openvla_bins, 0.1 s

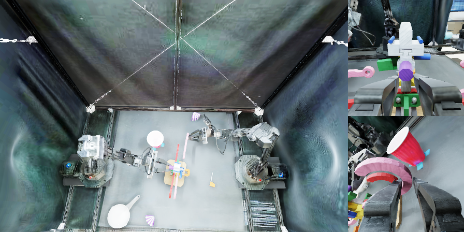R 89 129 1190, -99 9 14, 10 -33 94, 14. L -25 287 1089, 98 17 -5, -17 89 -43, 19. Camera 1240, 1 -44 -90

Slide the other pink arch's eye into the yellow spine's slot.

127 131 130 127 129 128 0 128 128 128 128 128 128 35
